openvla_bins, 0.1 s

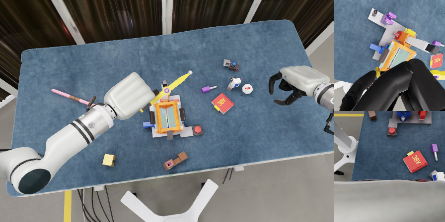R 318 -42 637, -54 49 69, -23 -87 43, 19, tips -17 98 106, -35 116 133, -30 86 77, -42 86 60, -61 81 54. L -68 -24 593, 21 23 95, 80 -60 -3, 40, tips 11 90 117, 34 124 142, 31 83 84, 45 84 67, 61 81 58. Camera 760, 0 -36 -93

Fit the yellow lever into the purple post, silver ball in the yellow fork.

125 130 129 120 126 128 46 128 128 128 128 128 128 128 128 128 128 128 128 128 128 128 132 132 129 129 123 134 0 128 128 128 128 128 128 128 128 128 128 128 128 128 128 128
